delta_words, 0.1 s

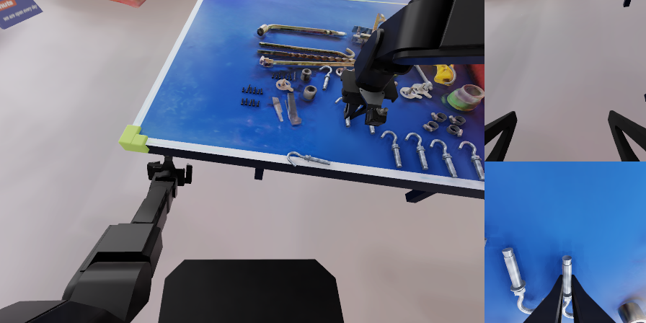R 252 386 351, -2 100 0, -99 -2 17, 9. L -257 696 386, -11 55 83, 98 18 1, 99. Base. Camera 407, 0 87 50, 100 0 0

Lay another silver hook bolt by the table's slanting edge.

R right 1 down 1 tipaway 0 open 10 L tipaway 0 B500500500
